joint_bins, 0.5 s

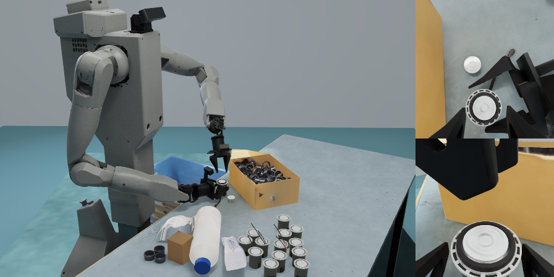R joints 14 -9 27 89 2 12 28, 418 103 44, 55 83 -11, 83 -56 0, 71. L joints 47 60 -88 -119 63 39 -11, 417 99 127, 29 -44 -85, -83 -56 1, 41. Camera 952 -1598 929, -31 89 -34, 94 33 0

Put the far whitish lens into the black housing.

145 114 120 151 122 126 133 203 134 141 133 116 133 134 131 118
